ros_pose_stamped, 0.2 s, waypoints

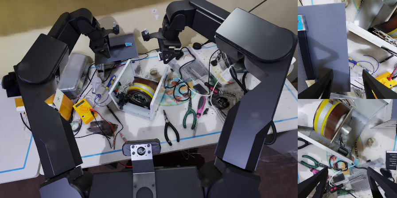R 599 -94 234, -3 25 -97, 99 11 0, 70. L 687 157 209, 1 -23 -97, -100 -7 0, 50. Base. Camera 94 -49 697, 54 5 -84, -5 -99 -9
right_pose: {position: {x: 0.5994, y: -0.0941, z: 0.2336}, orientation: {x: -0.661, y: -0.740, z: -0.086, w: 0.095}}
right_gripper: {position: 0.0697}
left_pose: {position: {x: 0.6868, y: 0.1572, z: 0.2086}, orientation: {x: 0.726, y: -0.678, z: 0.085, w: 0.082}}
left_gripper: {position: 0.0498}
base: {forward: 0.0000, left: 0.0000, turn_left: 0.000}

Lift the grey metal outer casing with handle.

right_pose: {position: {x: 0.5993, y: -0.0940, z: 0.2337}, orientation: {x: -0.661, y: -0.739, z: -0.086, w: 0.096}}
right_gripper: {position: 0.0699}
left_pose: {position: {x: 0.6868, y: 0.1572, z: 0.2089}, orientation: {x: 0.725, y: -0.678, z: 0.086, w: 0.082}}
left_gripper: {position: 0.0494}
base: {forward: 0.0091, left: -0.0039, turn_left: 0.004}
